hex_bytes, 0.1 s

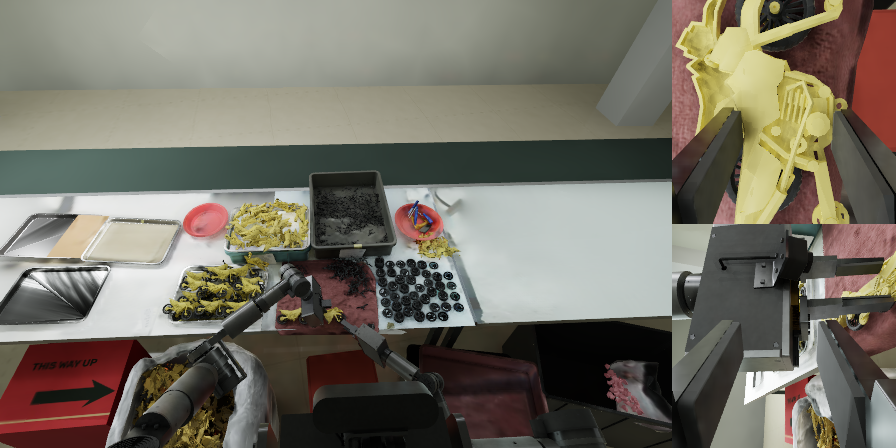R 46 1064 558, -72 17 67, 26 97 3, 28. L -28 1166 650, 37 93 3, 9 -1 -100, 34. Camera 1214, 1 72 69, 100 -1 0

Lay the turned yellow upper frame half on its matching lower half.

800800800800800800A528077CC8367EE7FC823A0E
